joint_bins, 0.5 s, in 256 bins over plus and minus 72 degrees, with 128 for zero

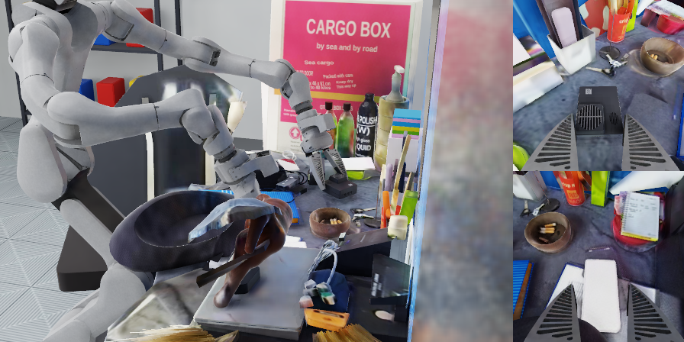R joints -17 -50 -56 -92 97 -59 -36, 646 -195 71, 48 14 -87, 29 -96 0, 90. L joints 17 38 52 -58 -30 39 -39, 730 227 40, 47 -40 -79, -65 -76 0, 83. Camera 976 -1603 836, -24 89 -38, 97 26 0

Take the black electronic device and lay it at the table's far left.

130 127 123 128 128 131 129 192 128 127 128 130 128 127 128 154
